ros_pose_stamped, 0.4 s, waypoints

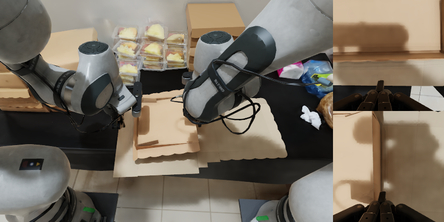R 312 -84 88, -2 1 -100, 11 -99 -1, 0. L 308 203 69, 1 1 -100, -100 -9 -1, 0. Camera -101 -5 724, 59 5 -81, 5 -100 -3
right_pose: {position: {x: 0.3125, y: -0.0845, z: 0.0875}, orientation: {x: -0.998, y: -0.057, z: 0.008, w: 0.003}}
right_gripper: {position: 0.0002}
left_pose: {position: {x: 0.3084, y: 0.2027, z: 0.0689}, orientation: {x: -0.737, y: 0.676, z: 0.000, w: 0.006}}
left_gripper: {position: 0.0000}

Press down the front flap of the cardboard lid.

right_pose: {position: {x: 0.3137, y: -0.0770, z: 0.0844}, orientation: {x: -0.999, y: -0.051, z: 0.000, w: 0.002}}
right_gripper: {position: 0.0000}
left_pose: {position: {x: 0.3138, y: 0.1996, z: 0.0541}, orientation: {x: -0.745, y: 0.667, z: 0.000, w: 0.000}}
